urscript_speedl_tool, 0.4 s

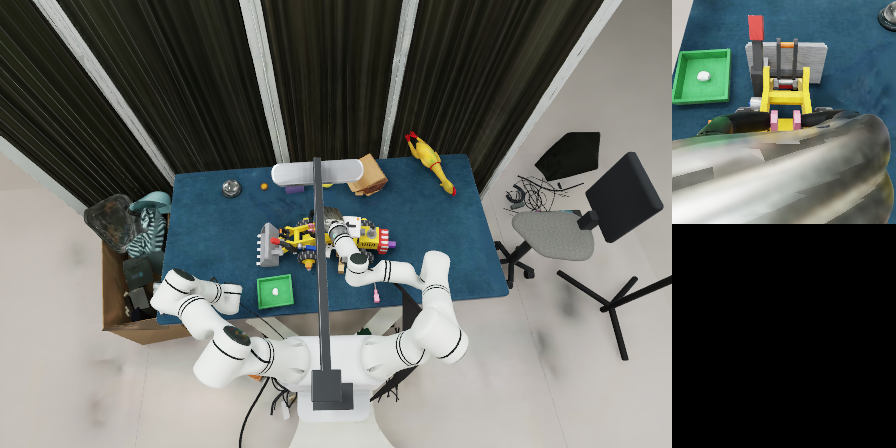R -88 1200 595, -72 70 -6, -8 0 100, 24, tips -5 92 120, -20 114 148, -18 82 83, -33 77 73, -53 77 67. L -564 1309 447, -18 67 72, -97 -1 -23, 26, tips -5 93 136, 14 116 159, 19 77 104, 39 77 99, 54 76 80. Camera 1356, 0 89 45, 100 0 0

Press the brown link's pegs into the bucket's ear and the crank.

speedl(in_tool([0.000, 0.000, 0.000, 0.00, 0.00, 0.00]), a=5) # right
rq_move(255) # right
set_thumb([0.000, 0.000, 0.000]) # right
set_index([0.000, 0.000, 0.000]) # right
set_middle([0.000, 0.000, 0.000]) # right
set_ring([0.000, 0.000, 0.000]) # right
set_little([0.000, 0.000, 0.000]) # right
speedl(in_tool([0.001, 0.001, 0.010, 0.00, 0.00, 0.00]), a=5) # left
rq_move(169) # left
set_thumb([0.000, 0.000, 0.000]) # left
set_index([0.000, 0.000, 0.000]) # left
set_middle([0.000, 0.000, 0.000]) # left
set_ring([0.000, 0.000, 0.000]) # left
set_little([0.000, 0.000, 0.000]) # left
